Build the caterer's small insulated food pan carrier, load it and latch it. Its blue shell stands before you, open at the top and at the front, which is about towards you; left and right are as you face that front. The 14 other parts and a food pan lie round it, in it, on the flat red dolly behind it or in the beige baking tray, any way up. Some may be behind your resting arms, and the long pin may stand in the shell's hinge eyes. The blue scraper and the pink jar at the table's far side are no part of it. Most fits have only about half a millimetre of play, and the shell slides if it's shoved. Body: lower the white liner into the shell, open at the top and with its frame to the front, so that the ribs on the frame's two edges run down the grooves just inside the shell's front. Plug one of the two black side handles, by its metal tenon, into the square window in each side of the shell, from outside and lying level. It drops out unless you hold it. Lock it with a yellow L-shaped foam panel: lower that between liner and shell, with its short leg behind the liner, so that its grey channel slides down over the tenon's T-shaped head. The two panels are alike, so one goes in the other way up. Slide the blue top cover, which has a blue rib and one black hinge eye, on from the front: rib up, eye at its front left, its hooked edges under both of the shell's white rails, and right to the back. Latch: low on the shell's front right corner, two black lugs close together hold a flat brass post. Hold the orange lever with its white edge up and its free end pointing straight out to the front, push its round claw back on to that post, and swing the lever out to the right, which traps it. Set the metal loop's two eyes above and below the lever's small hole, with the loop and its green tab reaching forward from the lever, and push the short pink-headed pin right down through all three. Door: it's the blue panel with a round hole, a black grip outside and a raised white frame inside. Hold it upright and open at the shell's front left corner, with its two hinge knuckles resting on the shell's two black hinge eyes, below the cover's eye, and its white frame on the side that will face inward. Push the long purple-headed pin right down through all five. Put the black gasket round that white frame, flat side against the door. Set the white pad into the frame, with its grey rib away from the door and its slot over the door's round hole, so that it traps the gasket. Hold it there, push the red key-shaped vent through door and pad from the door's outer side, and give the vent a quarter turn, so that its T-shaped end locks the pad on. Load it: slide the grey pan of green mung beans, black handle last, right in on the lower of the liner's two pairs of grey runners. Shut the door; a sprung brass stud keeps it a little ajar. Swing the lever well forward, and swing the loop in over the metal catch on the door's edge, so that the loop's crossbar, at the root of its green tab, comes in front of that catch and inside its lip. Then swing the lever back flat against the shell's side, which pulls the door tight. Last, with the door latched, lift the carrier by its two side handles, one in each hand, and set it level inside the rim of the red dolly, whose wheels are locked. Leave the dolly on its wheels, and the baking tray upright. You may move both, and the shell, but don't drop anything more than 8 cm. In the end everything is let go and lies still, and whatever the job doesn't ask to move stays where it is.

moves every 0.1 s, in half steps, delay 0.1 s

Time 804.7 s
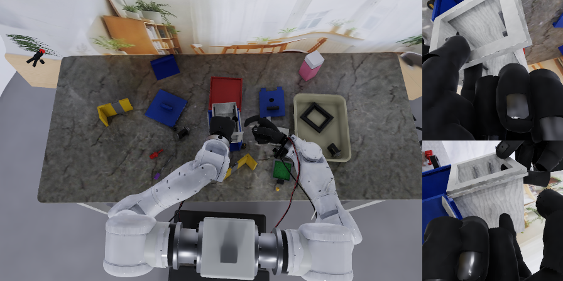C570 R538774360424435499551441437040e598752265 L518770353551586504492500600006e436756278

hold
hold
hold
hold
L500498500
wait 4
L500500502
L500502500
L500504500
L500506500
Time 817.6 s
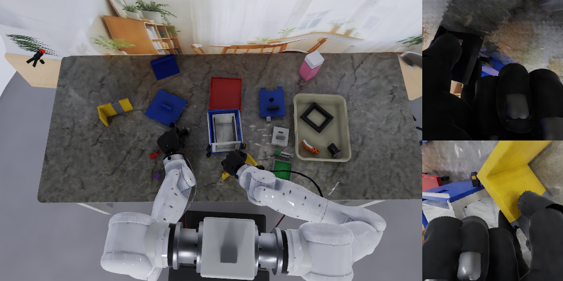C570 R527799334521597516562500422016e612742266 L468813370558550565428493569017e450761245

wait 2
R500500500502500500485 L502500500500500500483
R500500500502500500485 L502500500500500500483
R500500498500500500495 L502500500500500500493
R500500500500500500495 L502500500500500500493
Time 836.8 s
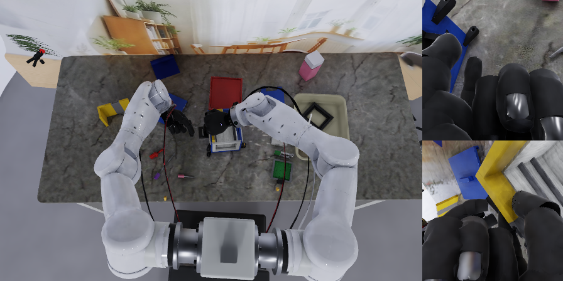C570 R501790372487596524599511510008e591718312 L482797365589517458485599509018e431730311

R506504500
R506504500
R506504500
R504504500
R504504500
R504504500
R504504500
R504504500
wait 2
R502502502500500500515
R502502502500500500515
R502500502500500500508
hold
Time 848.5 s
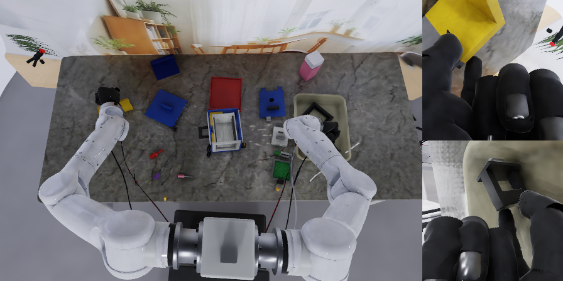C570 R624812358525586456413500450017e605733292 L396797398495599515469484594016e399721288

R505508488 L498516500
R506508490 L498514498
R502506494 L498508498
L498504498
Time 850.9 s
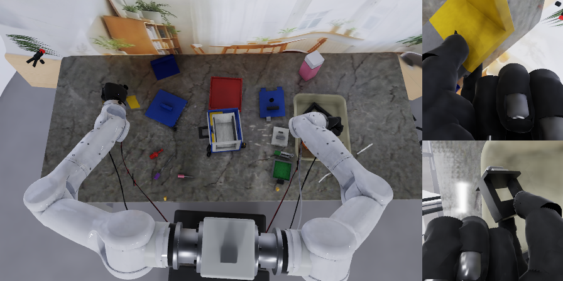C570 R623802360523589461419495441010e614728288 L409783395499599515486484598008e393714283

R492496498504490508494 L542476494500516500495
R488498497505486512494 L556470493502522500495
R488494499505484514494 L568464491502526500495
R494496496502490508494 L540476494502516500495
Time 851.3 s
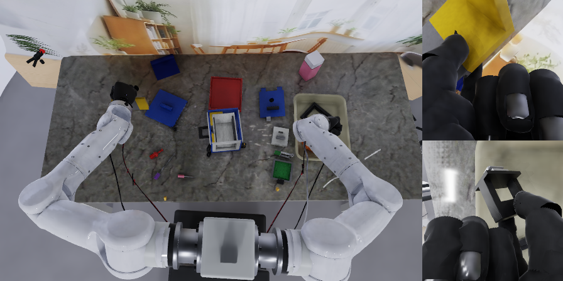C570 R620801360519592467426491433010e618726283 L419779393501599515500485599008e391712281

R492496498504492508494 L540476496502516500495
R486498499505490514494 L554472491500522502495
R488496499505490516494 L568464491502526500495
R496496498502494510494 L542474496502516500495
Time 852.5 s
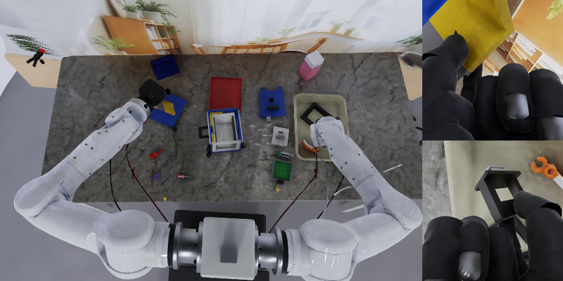C570 R613799360491597477437477426010e626722272 L450765387507599514542485590008e390709281

R494498498503502514494 L546476496502518500495
R488496499505502520494 L560476491502524500495
R492494498505502520494 L570474491502526498495
R490494500505502522494 L570486491502526500495
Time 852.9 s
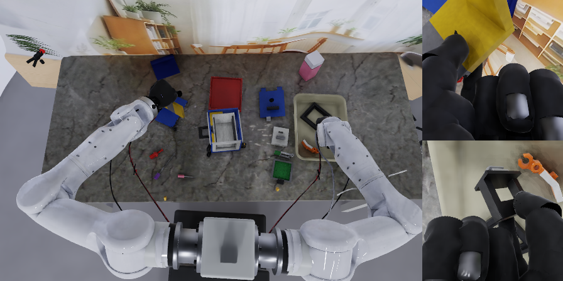C570 R611798361479596480439471426010e627721270 L461762385509599513554484582008e392710283

R488496501505504522494 L572496491502526500495
R492496498503504520494 L570502491500526498495
R492496498503504522494 L568504493500526500495
R492496500505504522494 L568504493502526500495
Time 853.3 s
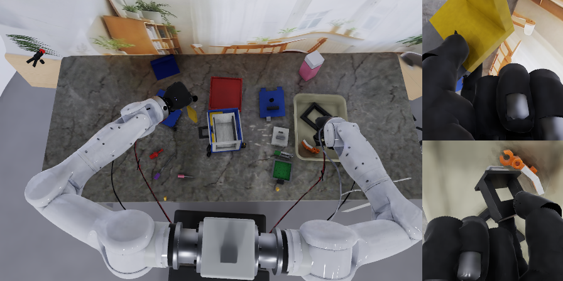C570 R607796361463591484444464426010e629720267 L475762382512599511569484570008e395713288

R494498498505504520494 L568502491502524498495
R492498496505504522494 L568504491500524500495
R492496498505502522494 L572504491500528500495
R494498498503502520494 L568502491502526500495e533524528
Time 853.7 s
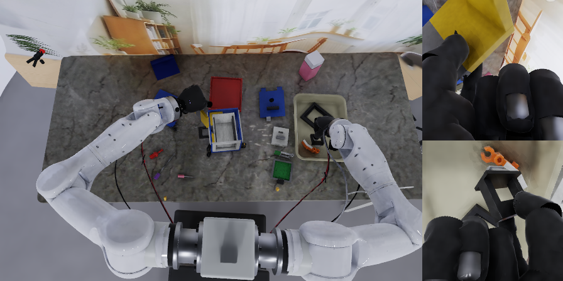C570 R604795361448584489449458425010e629720263 L489763380513599508581484556008e400716294

R492498498503504520494 L566502493502524500495e535524528
R490498498505504522494 L572504491500526498495
R492498498505504522494 L568504491500526498495
R492498498503504522494 L568502491502526500495
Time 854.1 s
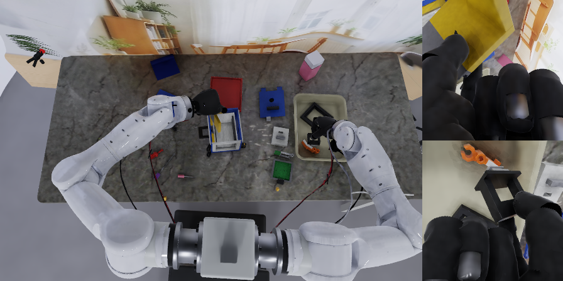C570 R601794361434575493455453424010e630720261 L503765377515599506590484539008e407720301

R490498498505504522494 L570502491502526500495
R490498500505504520494 L568502491500524500495
R490500498503504522494 L568504493500524500495
R486498501505504524494 L570504493502526500495
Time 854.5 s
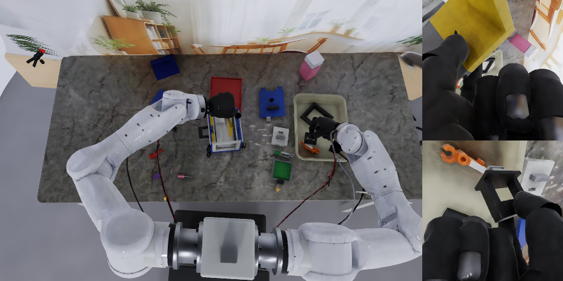C570 R598792362423564497461449424010e630721259 L517766374516599503596484522008e416721307

R488500499505504524494 L568502493502526500495
R484500499503506528494 L538500498500514500495
R480498501504508532494 L510496504
R476498501502510532494 L500498502
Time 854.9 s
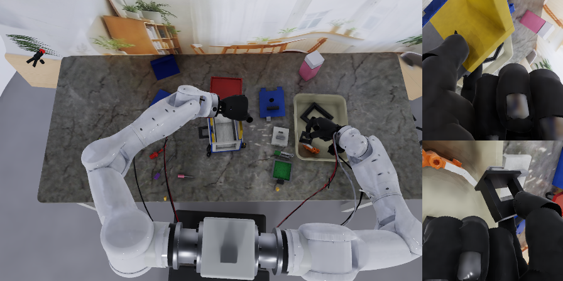C570 R595791362412547501469445423010e629724258 L527767373516599501598484509008e424721313

R476500501499510530494 L502496502
R476500501499512528494 L502496502
R476502501495514526494 L502496500
R474504501493516524494
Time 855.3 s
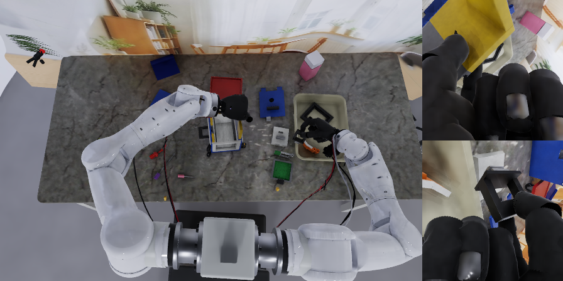C570 R589790363404527509476439425010e626728256 L527767373516599501598484509008e424721313

R472504503491518522494
R466502504487518523494
R462500504487518523494
R462500506487520523494
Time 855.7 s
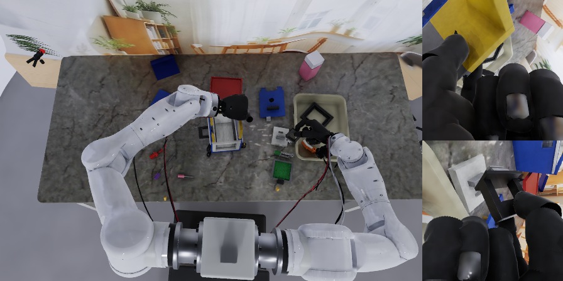C570 R584790364403512521477429433010e624732255 L527767373516599501598484509008e424721313

R462502504485520525494
R460502504485520525494
R462502504487520525494
R460500504487520525494
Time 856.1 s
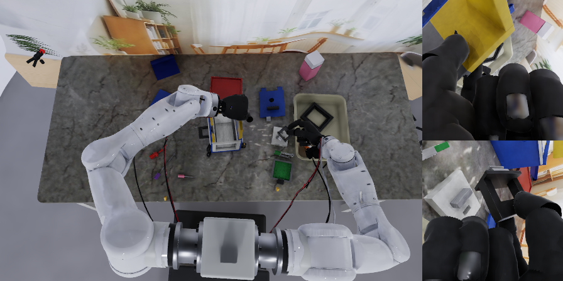C570 R577790365406498535481419444010e620736253 L527767373516599501598484509008e424721313

R462502504485522525494
R460500504487520525494
R460500504487520525494
R462500504485520525494
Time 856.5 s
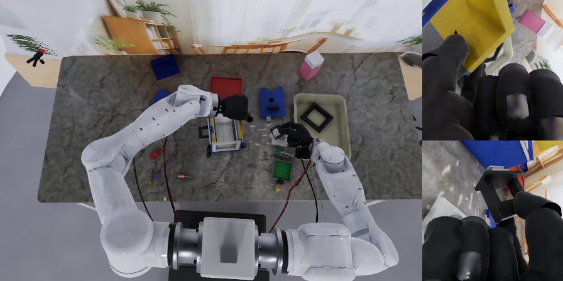C570 R569790367415486550488411455010e615742250 L527767373516599501598484509008e424721313

R462498504485520525494
R462498504487520523494
R460500504487520525494
R460500504485522525494
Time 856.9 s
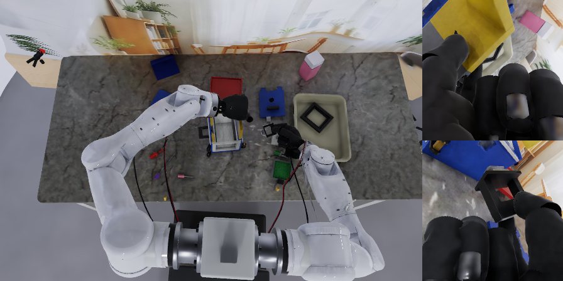C570 R562790368426479564497406466010e608748247 L527767373516599501598484509008e424721313

R460500506485522525494
R458504506483520521494
R460512504481520517494
R464514506481518513494
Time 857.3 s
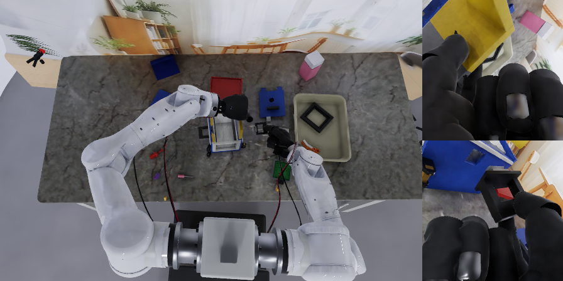C570 R555792369441478578507403478010e597754246 L527767373516599501598484509008e424721313

R468516506480514509494
R476510505484510505494
R482506507488506505494
R486506505490506502494
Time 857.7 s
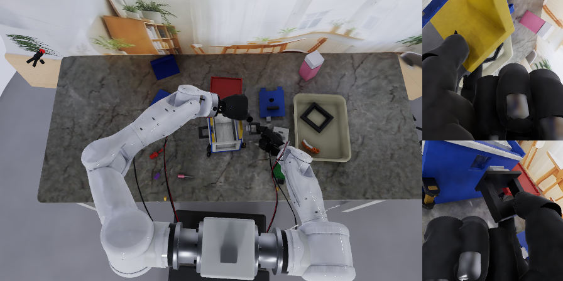C570 R549796370450486585511401490010e588758246 L527767373516599501598484509008e424721313

R488508505492506500494
R486506503492504502494
R486506503492504502494
R488508505492506502494
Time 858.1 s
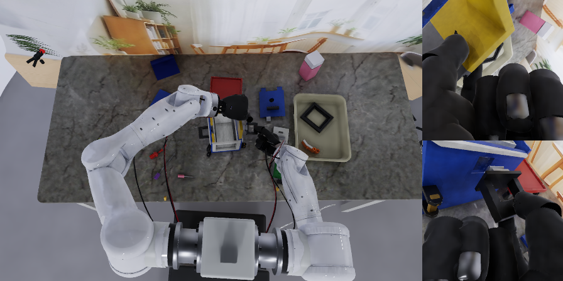C570 R547797370453492588511401496010e584759247 L527767373516599501598484509008e424721313

R490508502494504502494
R496504502e504498506
Re510498504
hold
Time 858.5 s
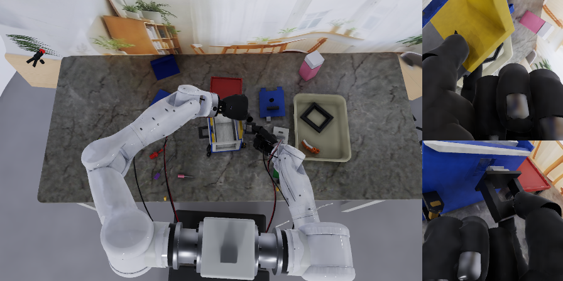C570 R546798371455494589512401499010e582760248 L527767373516599501598484509008e424721313

hold
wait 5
R496500498494500500494
R492500498488498501494
R488494501494498502494
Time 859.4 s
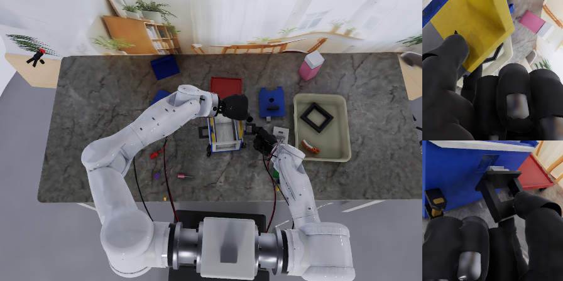C570 R545800370455498589512401503010e582760249 L527767373516599501598484509008e424721313

R492492504
R492496500e512496503
R492498500e516496503
R496500496
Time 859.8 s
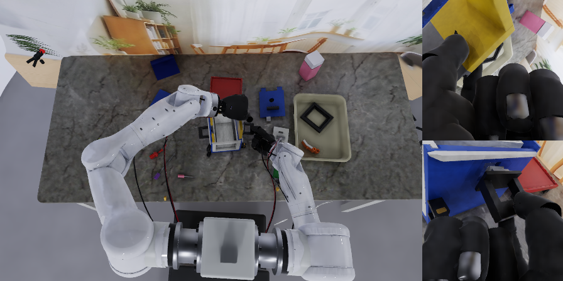C570 R544799371455498589513401505010e582760250 L527767373516599501598484509008e424721313

R498500494
R500498494
R498500494500498500494
R496500500500490500494e527492515
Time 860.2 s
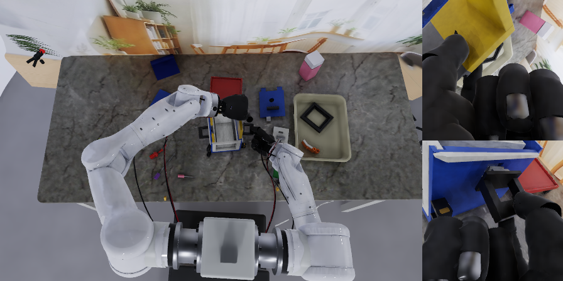C570 R543799370454498589512401504010e584759250 L527767373516599501598484509008e424721313

R494500504498482500494e539488526
R496500510500480498494
R496500510500482498494
R496502506500492498494
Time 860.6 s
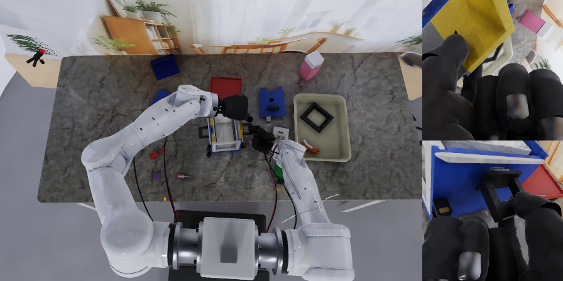C570 R542799371444498583512401506010e589758254 L527767373516599501598484509008e424721313

R496500504
R494502500e520492509
R498502500e524490509
R500504500
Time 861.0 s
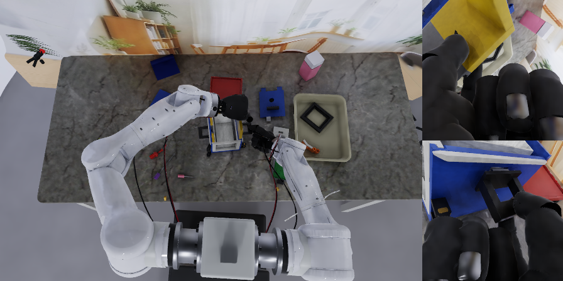C570 R541799372443498582512401506010e592757256 L527767373516599501598484509008e424721313

R498504500
R496498500502498492494
R496494498501498484494
R490490498501498484494
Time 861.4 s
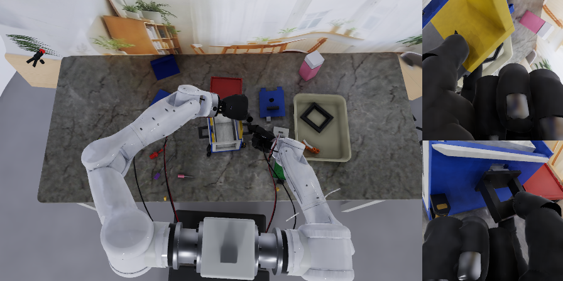C570 R542800372443501582507400506010e593756257 L527767373516599501598484509008e424721313

R484486499501498488494e504498508
R486490499502500494494e506496506
R488492499
R492496498
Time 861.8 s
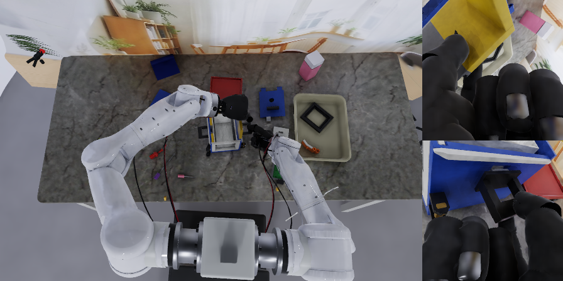C570 R541799372443505582499400506010e593756258 L527767373516599501598484509008e424721313

R492496498
R492496498
R494496498
R496498500
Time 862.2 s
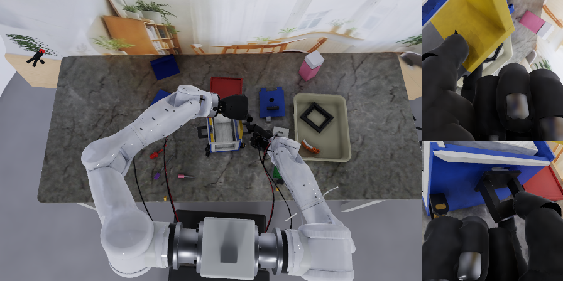C570 R540798372443505582499400505010e594756258 L527767373516599501598484509008e424721313

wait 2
R508500500
R514500501
R520502501
R520502503
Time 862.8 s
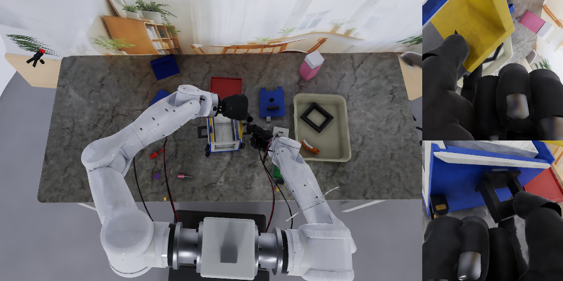C570 R540798371442504581500400505010e594755258 L527767373516599501598484509008e424721313

R524502505
R524504503e520490503
R526504503e524488505
R522506503
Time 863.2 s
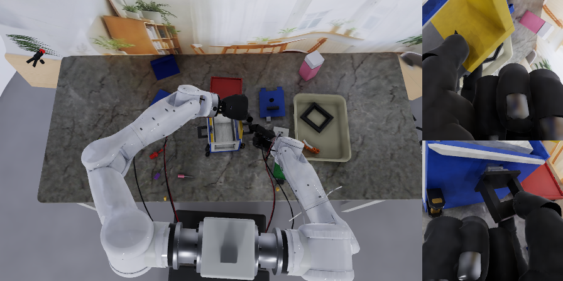C570 R543797372442504582501400505010e596754258 L527767373516599501598484509008e424721313

R514504503
R510504502
R510504502
R510504502
R510504502
R508504502
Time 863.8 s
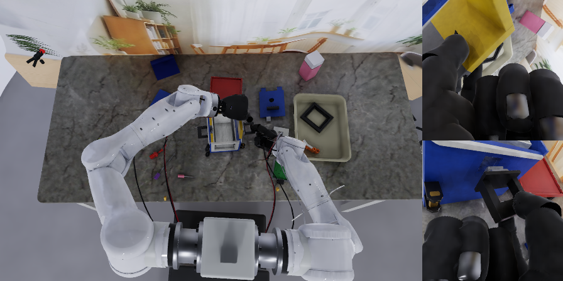C570 R544798372442504582500400505010e598754259 L527767373516599501598484509008e424721313

R506502502
hold
hold
hold
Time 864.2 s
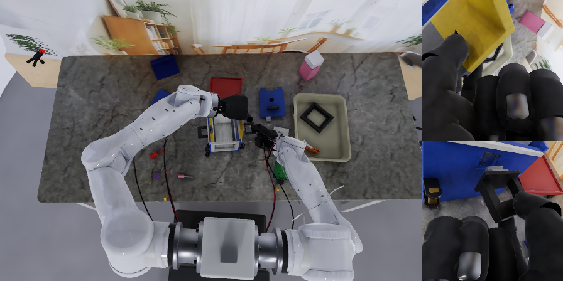C570 R545798372443505582500400505010e598754258 L527767373516599501598484509008e424721313

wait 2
R498500498498506504494
R494500494498512510494
R488502491499514514494
R489504488497516514494
R492504490497516514494
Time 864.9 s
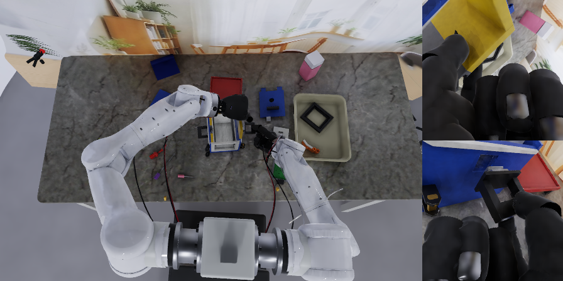C570 R545798371450502587506400506010e596755256 L527767373516599501598484509008e424721313

R490502490499514514494
R490502492498508508494
R488500493
R488498497
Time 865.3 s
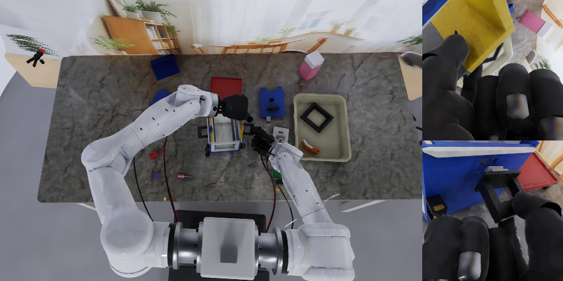C570 R544799370457500590513401507010e592757253 L527767373516599501598484509008e424721313

R488498499
R490500496
R494500494
R494500492
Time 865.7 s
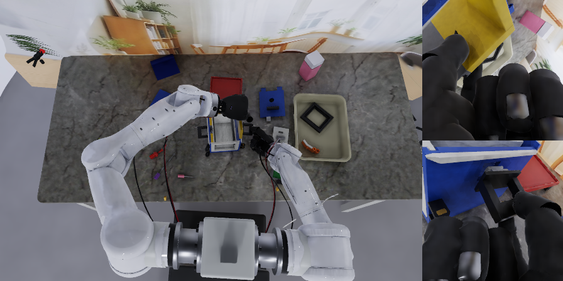C570 R543799370458500591514401507010e592757253 L527767373516599501598484509008e424721313

R494500492500496500494
R494500498500488500494
R492500504500482500494
R492500508500482500494
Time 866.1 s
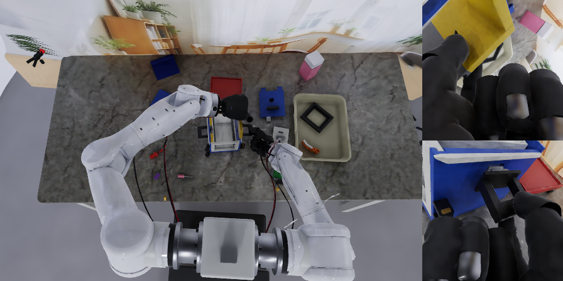C570 R542799369453500588513401507010e593756253 L527767373516599501598484509008e424721313

R492500508500482500494
R492500506500490500494
R494500504
R492502500
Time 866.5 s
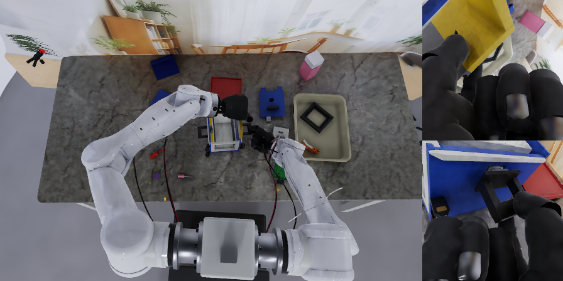C570 R541799371445500584512401508010e595755257 L527767373516599501598484509008e424721313

R494502500
R494502500
R494504498
R494498498502500492494
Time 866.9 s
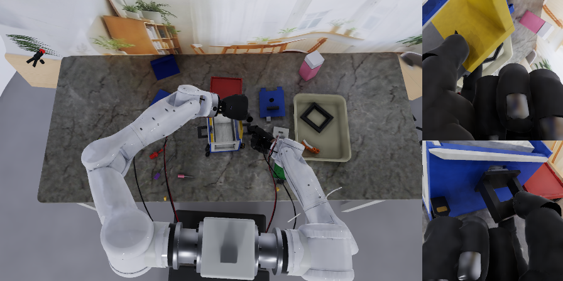C570 R541800371445500584512401508009e595755258 L527767373516599501598484509008e424721313

R492494498501500486494
R484488499501498486494
R482488499501498488494
R484490499502498494494
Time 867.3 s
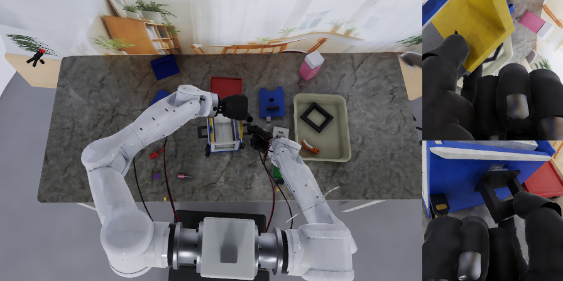C570 R541799371446506584502400508009e594755258 L527767373516599501598484509008e424721313

R486492497
R486494497
R486496497
R488496497
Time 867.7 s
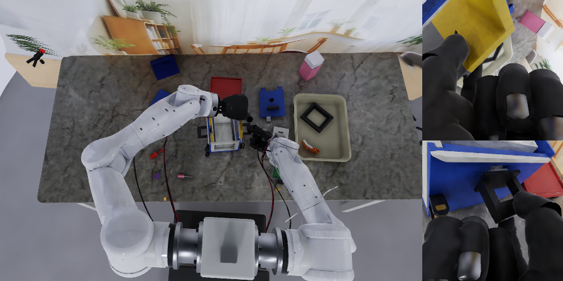C570 R541799371446506584500400507009e594756258 L527767373516599501598484509008e424721313

R488496497
R490498498
hold
hold
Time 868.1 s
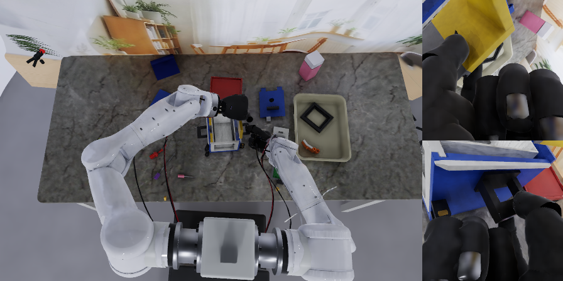C570 R539798371446506584501400507009e594756258 L527767373516599501598484509008e424721313

hold
L494508500498504504495
L488516501496510510495
L492520504498506508495
L498518506
L500516502
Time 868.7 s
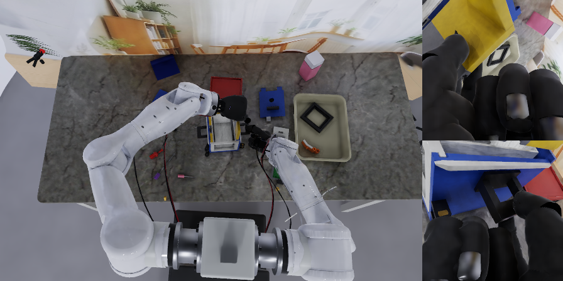C570 R539798371446506584501400507009e594756258 L525770373512599499599488505008e425720314

L500516502
L502514500
L502512500
L502510500
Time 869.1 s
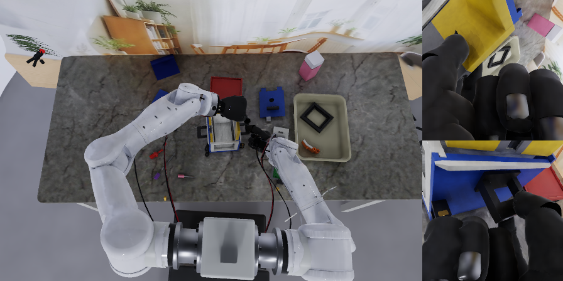C570 R539798371446506584501400507009e594756258 L525772374512599499599488505008e426720314

L504506500
L504506500
L504506500
L502512500
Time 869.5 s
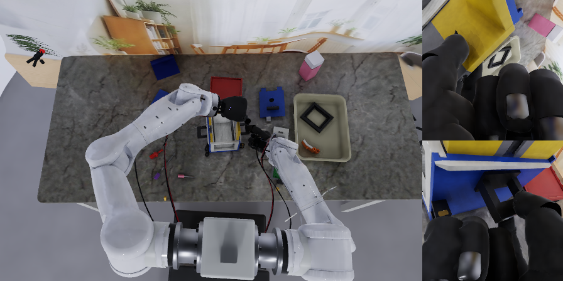C570 R539798371445506584501400507009e594756258 L526773374512599499599488505008e427721314

L500516498
L500514498
L500508498
hold
